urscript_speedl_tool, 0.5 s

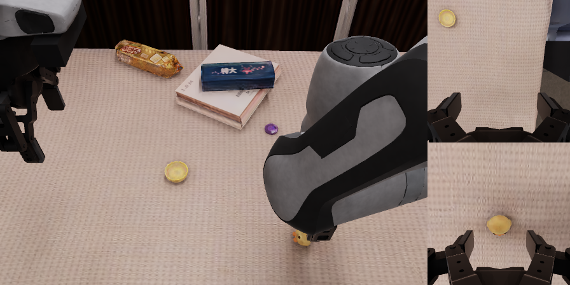R 143 588 341, 0 100 -1, -1 -1 -100, 59. L -223 379 349, 1 100 -4, -2 -4 -100, 85. Camera 672, -2 76 65, 100 3 0

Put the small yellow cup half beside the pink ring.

speedl(in_tool([0.001, -0.002, 0.054, 0.00, 0.00, 0.00]), a=5) # right
rq_move(76) # right
speedl(in_tool([0.000, 0.000, 0.000, 0.00, 0.00, 0.00]), a=5) # left
rq_move(0) # left
